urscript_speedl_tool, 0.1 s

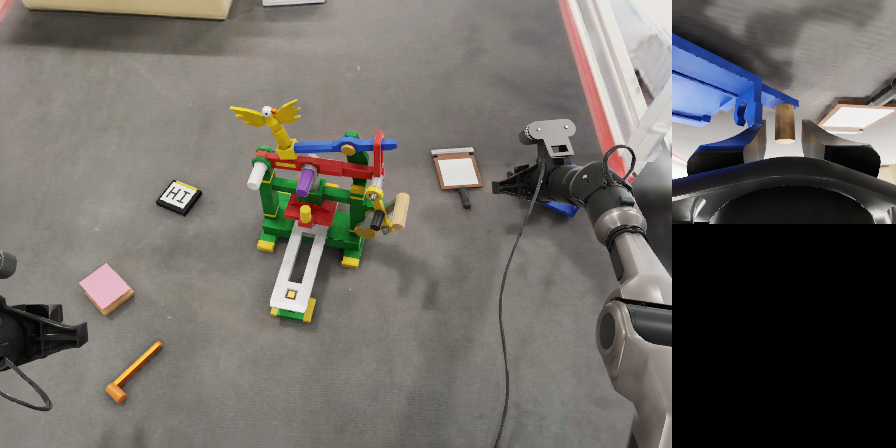R 323 748 603, -16 75 64, -97 -1 -23, 30. L -331 564 257, -1 76 65, -100 -1 -1, 31. Camera 795, 0 83 56, 100 0 0

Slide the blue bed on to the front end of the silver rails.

speedl(in_tool([0.003, 0.003, -0.001, 0.00, 0.00, 0.00]), a=5) # right
rq_move(170) # right
speedl(in_tool([0.000, 0.000, 0.000, 0.00, 0.00, 0.00]), a=5) # left
rq_move(163) # left
